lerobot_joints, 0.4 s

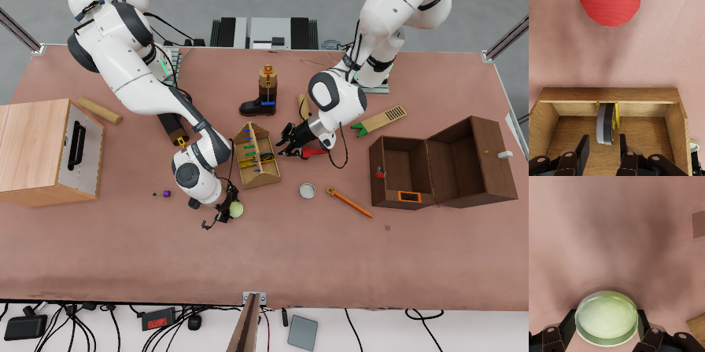R joints 22 58 12 -74 -2 142 136, 662 -93 12, 7 23 -97, -95 31 1, 68. L joints -21 22 -22 -127 -88 163 -60, 436 88 104, 11 -63 -77, 98 22 -4, 35. Camera 836 32 936, -32 -1 -95, -2 100 0
{"right_j1.pos": 21.9, "right_j2.pos": 58.2, "right_j3.pos": 12.4, "right_j4.pos": -74.1, "right_j5.pos": -1.6, "right_j6.pos": 141.9, "right_j7.pos": 135.9, "right_grip.pos": 77, "left_j1.pos": -21.1, "left_j2.pos": 22.1, "left_j3.pos": -22.1, "left_j4.pos": -127.3, "left_j5.pos": -88.3, "left_j6.pos": 163.1, "left_j7.pos": -59.8, "left_grip.pos": 40}

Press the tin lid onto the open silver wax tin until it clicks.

{"right_j1.pos": 22.0, "right_j2.pos": 57.2, "right_j3.pos": 12.4, "right_j4.pos": -74.2, "right_j5.pos": -1.5, "right_j6.pos": 141.1, "right_j7.pos": 136.1, "right_grip.pos": 32, "left_j1.pos": -20.0, "left_j2.pos": 20.2, "left_j3.pos": -22.6, "left_j4.pos": -128.6, "left_j5.pos": -89.7, "left_j6.pos": 160.8, "left_j7.pos": -58.1, "left_grip.pos": 39}
